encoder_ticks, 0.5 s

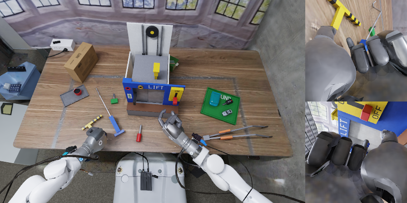R joints -72 -55 -33 -115 -149 -25 -5, 453 -76 160, 100 -1 -7, -4 -87 -49, 33, tips -54 -138 239, -50 -180 238, -21 -141 139, -5 -146 136, 10 -156 126. L joints 107 60 -10 -132 109 -14 -11, 366 291 55, 60 50 -63, 65 -76 1, 32, tips -47 142 228, -47 184 227, -19 147 133, 2 149 132, 19 156 121. Camera 150 12 880, 44 -1 -90, 1 -100 2
1227,1427,1675,736,354,1760,1994,33,-54,-138,239,-50,-180,238,-21,-141,139,-5,-146,136,10,-156,126,3260,2734,1930,542,3289,1886,1925,32,-47,142,228,-47,184,227,-19,147,133,2,149,132,19,156,121

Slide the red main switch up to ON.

1227,1424,1677,743,354,1763,1997,35,-54,-138,239,-50,-179,238,-21,-141,139,-5,-146,136,10,-156,126,3260,2734,1930,542,3289,1886,1925,35,-47,143,228,-47,183,227,-19,147,133,2,149,132,19,156,121
